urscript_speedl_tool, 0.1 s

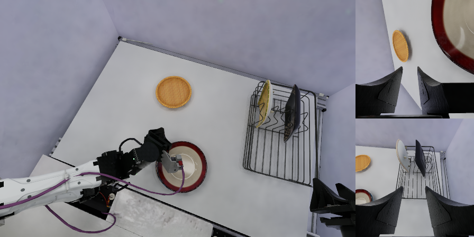R 350 415 -14, 22 25 94, 97 0 -22, 48. L -68 627 165, 57 58 59, -20 79 -58, 32. Camera 748, -1 94 34, 100 1 0

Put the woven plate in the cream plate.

speedl(in_tool([0.000, 0.000, 0.000, 0.00, 0.00, 0.00]), a=5) # right
rq_move(123) # right
speedl(in_tool([-0.066, -0.050, 0.111, 0.08, -0.19, -0.18]), a=5) # left
rq_move(168) # left
